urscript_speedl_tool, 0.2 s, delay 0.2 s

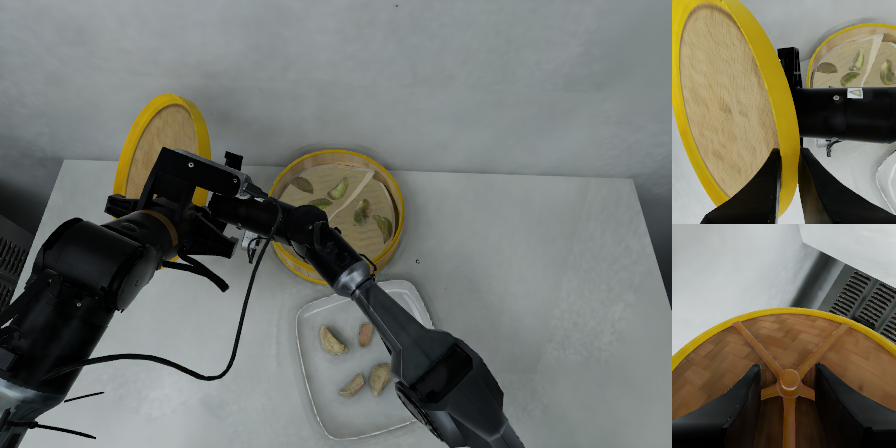R -237 574 339, -90 13 41, -30 50 -81, 37. L -182 488 248, 1 80 61, 93 21 -30, 11. Camera 777, 0 90 43, 100 1 0

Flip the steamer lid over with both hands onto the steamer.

speedl(in_tool([0.000, 0.000, 0.000, 0.00, 0.00, 0.00]), a=5) # right
rq_move(158) # right
speedl(in_tool([0.000, 0.000, 0.000, 0.00, 0.00, 0.00]), a=5) # left
rq_move(255) # left
